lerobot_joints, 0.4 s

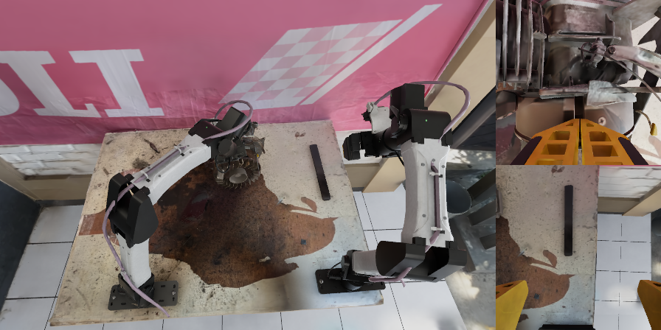R joints -12 76 97 -84 -5 -12, 270 -351 320, 46 -1 -89, 2 -100 1, 94. L joints -42 112 104 -56 -13 -46, 381 22 196, 49 -12 -86, 9 -98 18, 0. Camera -162 -6 917, 56 -2 -83, -7 -100 -2
{"right_j1.pos": -11.7, "right_j2.pos": 76.3, "right_j3.pos": 97.3, "right_j4.pos": -84.5, "right_j5.pos": -4.9, "right_j6.pos": -11.6, "right_grip.pos": 100, "left_j1.pos": -41.8, "left_j2.pos": 111.7, "left_j3.pos": 104.2, "left_j4.pos": -55.6, "left_j5.pos": -13.3, "left_j6.pos": -46.4, "left_grip.pos": 0}

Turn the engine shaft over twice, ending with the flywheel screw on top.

{"right_j1.pos": -11.7, "right_j2.pos": 76.3, "right_j3.pos": 97.3, "right_j4.pos": -84.5, "right_j5.pos": -4.9, "right_j6.pos": -11.6, "right_grip.pos": 100, "left_j1.pos": -43.9, "left_j2.pos": 115.9, "left_j3.pos": 102.9, "left_j4.pos": -52.6, "left_j5.pos": -9.3, "left_j6.pos": -49.6, "left_grip.pos": 0}
